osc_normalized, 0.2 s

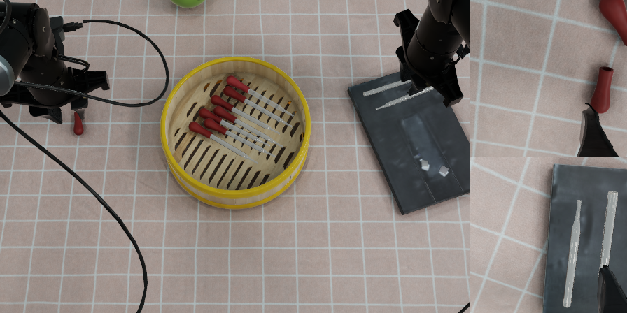R 387 -246 69, 0 0 -100, -93 -37 0, 18. L 367 256 54, -2 0 -100, 15 -99 0, 29. Camera -14 6 865, 35 1 -94, -3 -100 -2

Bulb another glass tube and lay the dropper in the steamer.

[-0.001, 0.000, -0.003, 0.000, 0.000, 0.000, 0.62, 0.000, 0.000, 0.000, 0.000, 0.000, 0.000, 0.41]
